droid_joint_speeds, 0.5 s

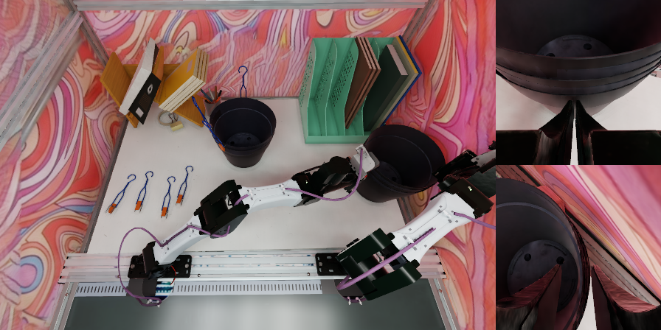R joints -60 61 59 -28 -19 2, 210 -557 244, 69 -55 -47, -69 -70 -19, 29. L joints -70 142 118 16 0 0, 248 -362 158, 35 -93 -15, -94 -35 0, 2. Camera -111 15 849, 50 0 -86, -1 -100 -1

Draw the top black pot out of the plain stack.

[0.01, -0.01, -0.01, 0.01, 0.00, 0.00, 0.70, 0.00, 0.03, 0.05, -0.02, 0.00, 0.00, 0.98]
